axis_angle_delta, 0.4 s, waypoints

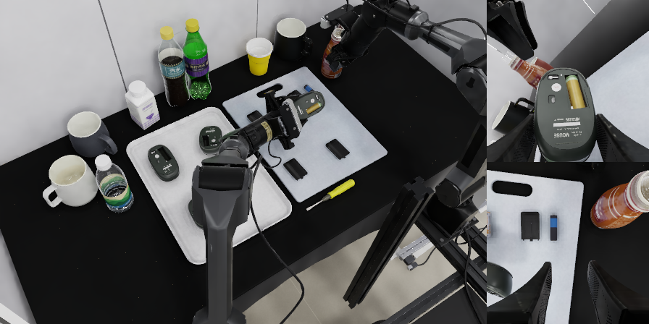R 399 -281 146, 34 2 -94, 7 -100 0, 36. L 370 -138 83, 23 -94 -25, -70 2 -72, 57. Camera -196 373 952, 48 -30 -83, -53 -85 0

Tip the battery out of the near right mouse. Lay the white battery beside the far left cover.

right position: 0.0 0.0 0.0; gripper: 3.6
left position: 0.5 0.3 -0.4; rotation: 0.24 -0.94 -0.23 52.3; gripper: 1.6
